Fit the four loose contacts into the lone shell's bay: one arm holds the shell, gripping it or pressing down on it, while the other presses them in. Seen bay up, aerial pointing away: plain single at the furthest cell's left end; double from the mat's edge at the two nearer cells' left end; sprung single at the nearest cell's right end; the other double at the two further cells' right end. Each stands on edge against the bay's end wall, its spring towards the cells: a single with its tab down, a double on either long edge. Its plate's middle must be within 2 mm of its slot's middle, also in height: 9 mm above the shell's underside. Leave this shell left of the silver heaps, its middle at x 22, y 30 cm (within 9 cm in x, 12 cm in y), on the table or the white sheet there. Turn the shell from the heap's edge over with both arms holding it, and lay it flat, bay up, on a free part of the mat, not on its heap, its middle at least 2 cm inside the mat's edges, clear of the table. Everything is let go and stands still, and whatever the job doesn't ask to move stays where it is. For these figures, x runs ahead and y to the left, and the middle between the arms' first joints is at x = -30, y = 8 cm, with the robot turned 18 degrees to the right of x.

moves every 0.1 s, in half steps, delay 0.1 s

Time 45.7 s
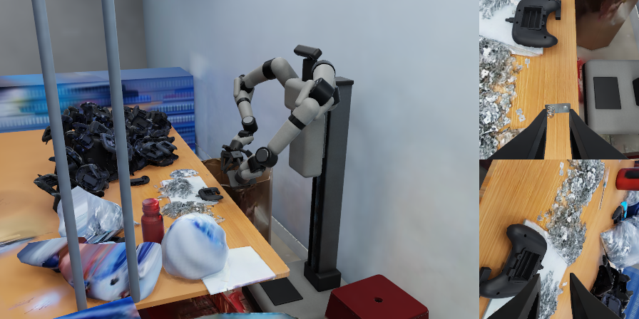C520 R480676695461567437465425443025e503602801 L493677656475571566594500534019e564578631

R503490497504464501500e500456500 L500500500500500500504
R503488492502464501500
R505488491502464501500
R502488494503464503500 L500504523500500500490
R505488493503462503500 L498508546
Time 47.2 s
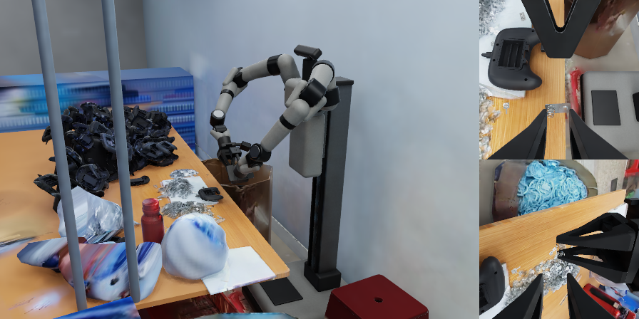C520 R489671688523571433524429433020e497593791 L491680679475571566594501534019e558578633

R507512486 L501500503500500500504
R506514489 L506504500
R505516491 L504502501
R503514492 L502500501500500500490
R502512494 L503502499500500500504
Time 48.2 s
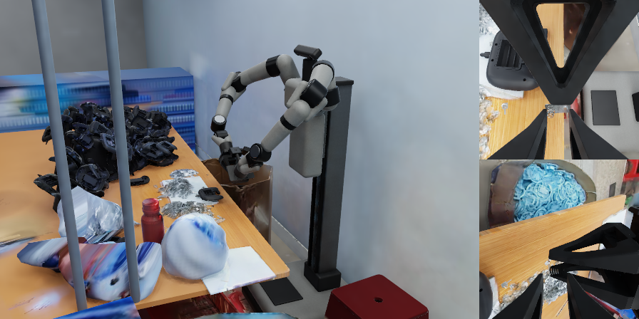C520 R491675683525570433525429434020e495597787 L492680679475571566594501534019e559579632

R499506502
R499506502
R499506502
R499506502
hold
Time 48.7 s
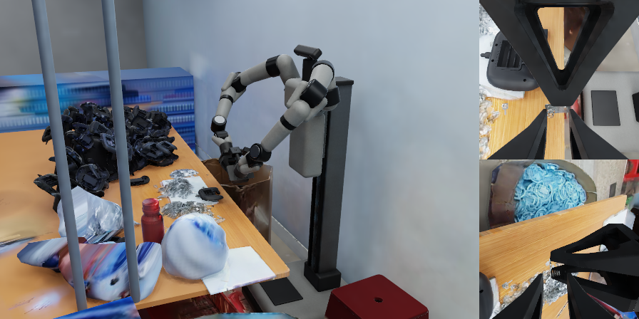C520 R491675683524570433525429434020e495598787 L491680679475571566594501534019e559579632

hold
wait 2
R497504497500500500493
R496508494498500499493
R499506496
R505504493
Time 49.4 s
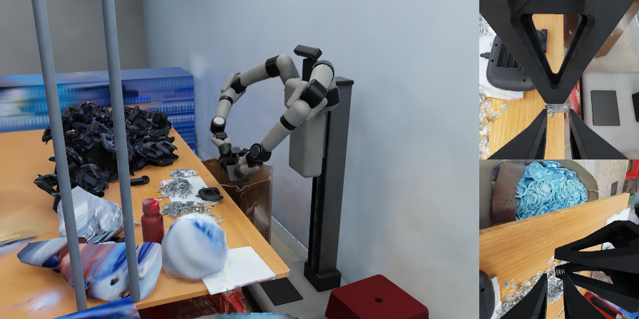C520 R490677683524571434525429434013e495599786 L491680679475571566594501534019e559579632

R505504491
R505502493
R503504492
R503506492
R505504493
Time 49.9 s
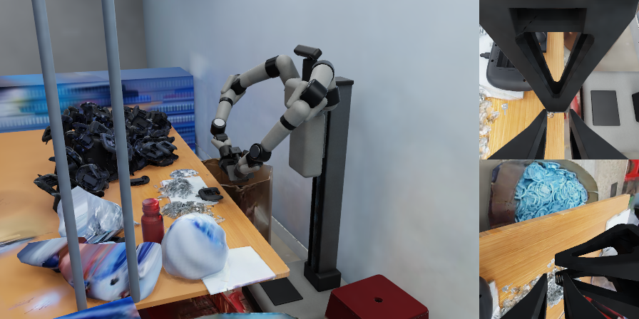C520 R491678681524571433525429434013e494600785 L491680679475571566594501534019e559579632

R503500497
hold
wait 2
R500500500500500500495
R500498500500500500495
R500498500500500500495
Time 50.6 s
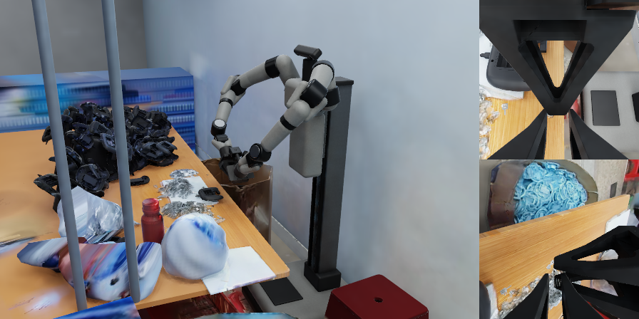C520 R491679681524570433525429434009e494601785 L491680679475571566594500534019e559579632

R500500500500500500495
R500500500500500500495
hold
hold
R499500502500500500506
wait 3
L500498500500500500514
L500498500500500500510
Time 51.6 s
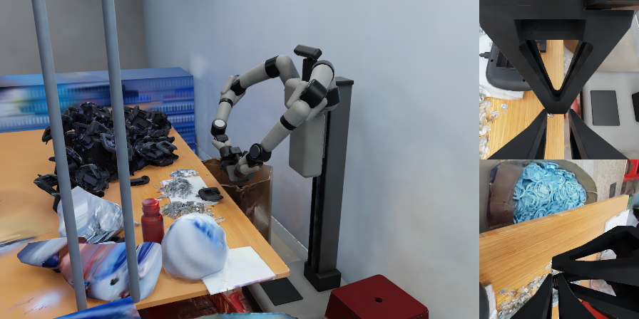C520 R491678680525570433525429434005e494601785 L491680679475571566594500534021e559579632

L502500501500500500506
hold
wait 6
R493488513 L502488488
R486476527 L504474476
R470486532516502503500 L480484484503500503494
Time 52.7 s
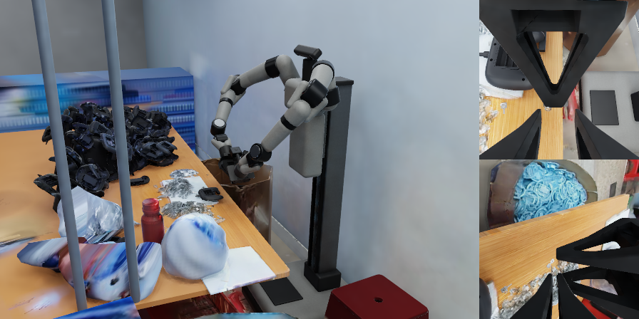C520 R490678682524570433525429434005e494600785 L492679678476571566594500534029e559579632

R461504526529502508500 L458498504509502505494
R455514520534502512500 L450514522513504505490
R458518517534502512500 L453522532514504503494
R459520515535502510500 L453524530513504500491
R459522515533500510500 L451520531512504502495
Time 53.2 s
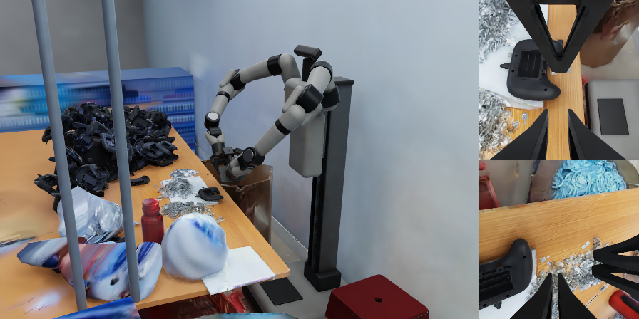C520 R479680690515587453528451418005e494594783 L482680679474565571594501533015e555584633

R458522517533500510500 L449520531513504505493
R460520516535502510500 L451520531514504503500
R461518514535502510500 L453524530514504503491
R464518513533500510500 L457524531512504502495
R481512506520500505500 L477518524508504501500
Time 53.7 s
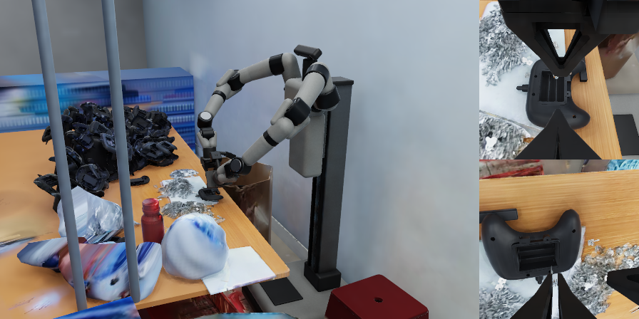C520 R466686696505598482529481406005e491593774 L469685684474557578595501531000e546596636

R489512502513500505500 L489522524e489532507
R485516507516500503500 L489526519
R484518509516500503500 L491530518
R495512502508500501500 L497520514
R506512500 L495514509
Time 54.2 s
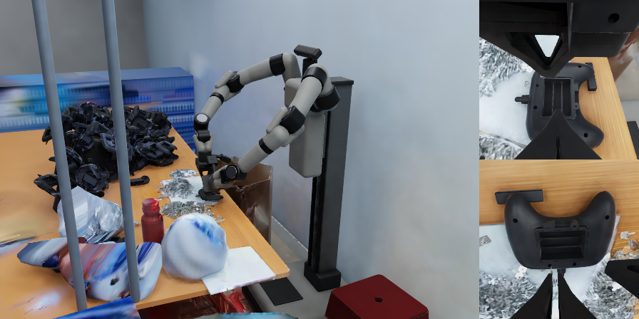C520 R461690698500600495528495404005e491594768 L466690689475554580596500529000e542604638

R508516503 L493514508
R505518504 L496516511
R504516501 L496514511
R507514498 L493510508
R507512498 L494510506
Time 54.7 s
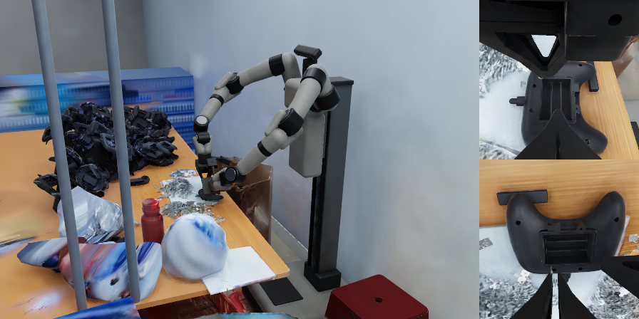C520 R460692699500600496528496404005e490595768 L466693690476555580596500529000e541606639

R507512498 L495510507
R506512500 L495510509
R507510498 L494508506
R508508496 L494502504
R508506496 L495500502
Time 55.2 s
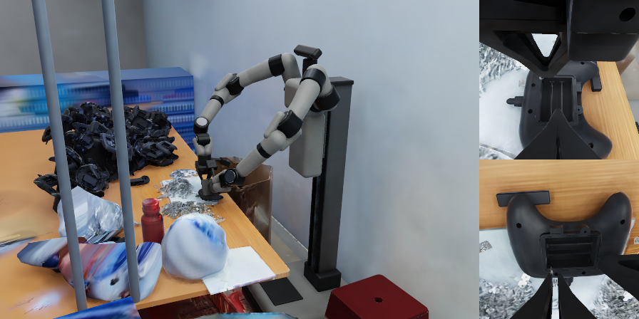C520 R460694700500600496528496404005e490596767 L465695691476555580596500529000e540608640

R508504496 L497500503
R508504496 L497500503
R508504496 L497500501
R506502496
hold
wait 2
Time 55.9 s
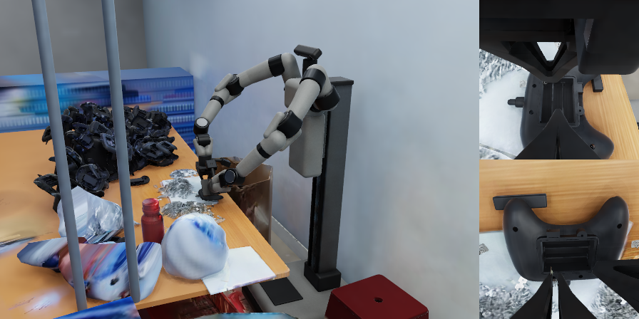C520 R461694699501600496529496404005e490597767 L465695691476555580596500529000e540608640

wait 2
L499506502
L499512504
L501514504
L501508504
L499506502
L498506499
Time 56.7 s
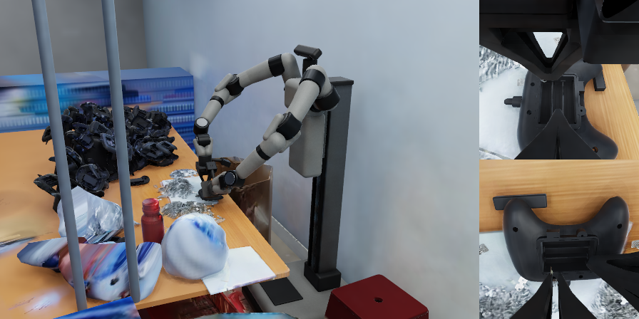C520 R461694699501600496529496404005e490597767 L465697692475555580596500529000e539610641

L502510501
L504510501
L502508501
L504508501
L506506502
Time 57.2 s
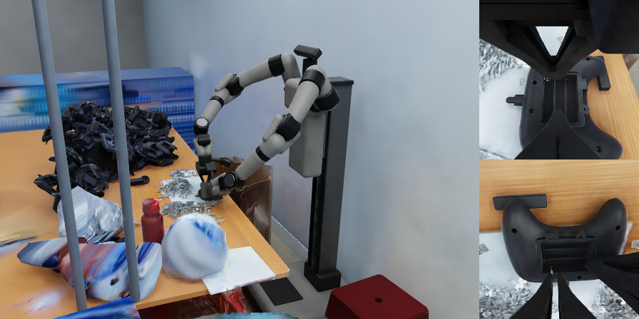C520 R461694699501600496529496404005e490597767 L464698692474554580596501530000e539611642

L506506502
L506506500
L506506500
L506506500
L504504499
L504504501
L502502501
L502502501
R498506506 L502502501
R497508509
R496510511
R497508509
R495510509
R495512507
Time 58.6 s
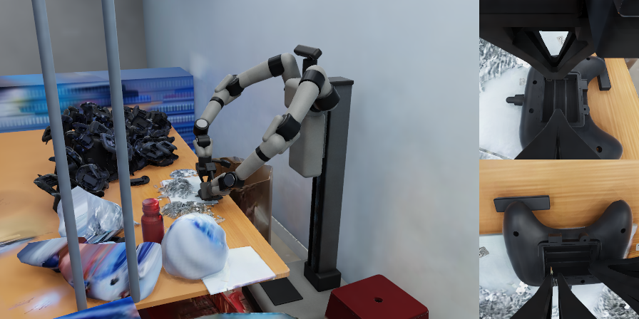C520 R461696700501600496529496404005e490598767 L464698692475554580596501530000e539611642

R499512504
R500506500
hold
hold
hold
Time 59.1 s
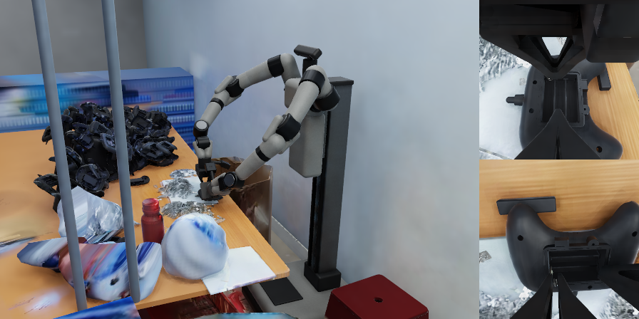C520 R460698701501600496529496404005e490599767 L464698692475554580596501530000e539611642

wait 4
R497504501
R497508501
R501510503
R503508503
R501504504
R497502508
